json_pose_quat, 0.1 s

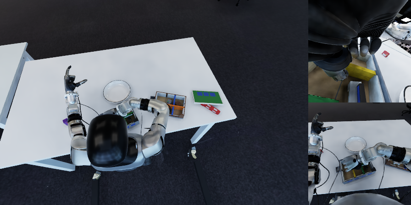R 221 64 42, 27 4 -96, 33 -94 6, 27, tips -12 -77 133, -12 -117 132, 0 -81 80, 14 -82 76, 29 -85 72. L 463 228 197, 71 -70 -3, 63 62 46, 88, tips -18 37 135, -21 148 127, 0 80 79, 14 84 74, 31 84 74. Camera -142 -125 831, 50 -6 -87, -14 -99 0
{"right": {"position": [0.221, 0.064, 0.042], "rotation": [0.005, 0.976, 0.170, 0.137], "gripper": 0.027, "thumb": [-0.012, -0.077, 0.133], "index": [-0.012, -0.117, 0.132], "middle": [0.000, -0.081, 0.080], "ring": [0.014, -0.082, 0.076], "little": [0.029, -0.085, 0.072]}, "left": {"position": [0.463, 0.228, 0.197], "rotation": [0.687, 0.421, 0.582, -0.105], "gripper": 0.088, "thumb": [-0.018, 0.037, 0.135], "index": [-0.021, 0.148, 0.127], "middle": [0.000, 0.080, 0.079], "ring": [0.014, 0.084, 0.074], "little": [0.031, 0.084, 0.074]}}

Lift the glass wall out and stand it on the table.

{"right": {"position": [0.221, 0.064, 0.052], "rotation": [0.005, 0.976, 0.170, 0.138], "gripper": 0.031}}
